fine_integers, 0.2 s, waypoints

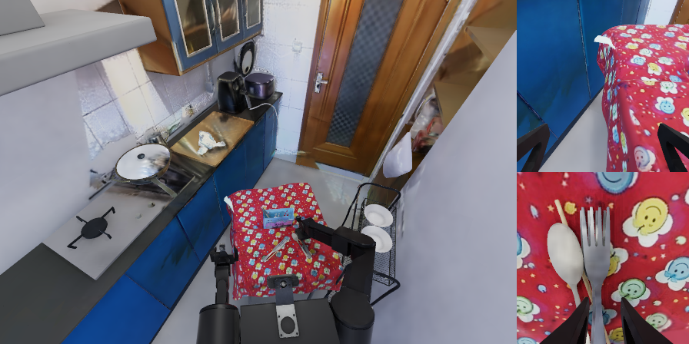R 495 -223 33, 1 -1 -100, 27 -96 1, 29. L 438 241 97, 92 2 -39, 2 -100 0, 99. Camera -116 79 1253, 70 -4 -71, -7 -100 -1
49485,-22298,3277,30988,4223,92,2870,43757,24060,9712,-26117,-199,-17225,9927

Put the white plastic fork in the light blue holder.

49626,-22137,3200,31062,4191,201,2958,43854,24078,10001,-26114,-205,-17238,9928
